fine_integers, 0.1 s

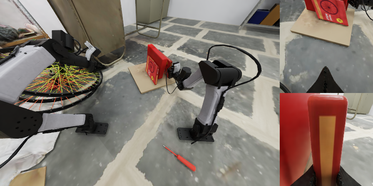R 521 -225 119, 91 40 -7, 41 -91 12, 21. L 298 250 280, 51 -59 -62, -75 -66 1, 0. Camera -105 -5 569, 60 5 -80, 6 -100 -2
52139,-22518,11882,-20897,-5704,-19883,2118,29803,25037,28032,23168,-10388,11065,0

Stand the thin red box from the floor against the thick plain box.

51618,-22055,10968,-20717,-5829,-20182,0,29812,25050,28015,23179,-10361,11048,38
